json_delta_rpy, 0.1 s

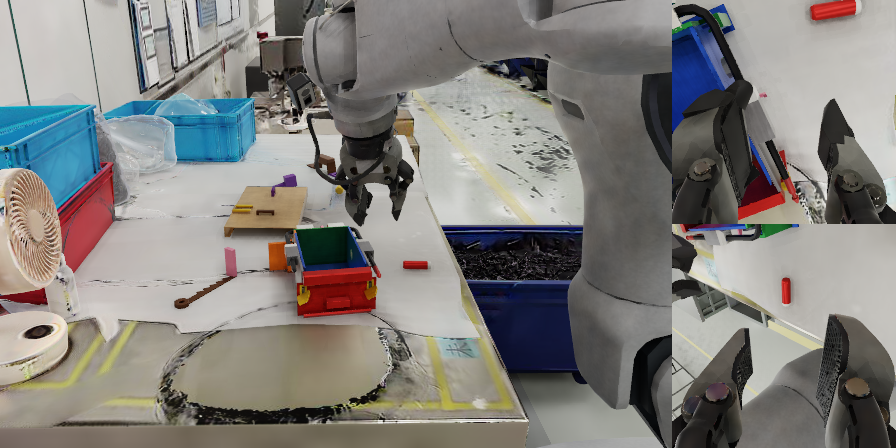R 393 -160 157, 8 66 -75, -10 -74 -66, 38. L 371 39 112, -17 -36 -92, -97 22 10, 33. Camera 447 791 400, -2 -93 -38, -100 2 0

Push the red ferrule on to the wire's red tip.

{"right": {"position": {"x": 1.2, "y": -9.2, "z": 6.1}, "grip": 0.30}, "left": {"position": {"x": 0.7, "y": -1.2, "z": 0.2}, "rotation": {"roll": -1.6, "pitch": -2.6, "yaw": -6.5}}}
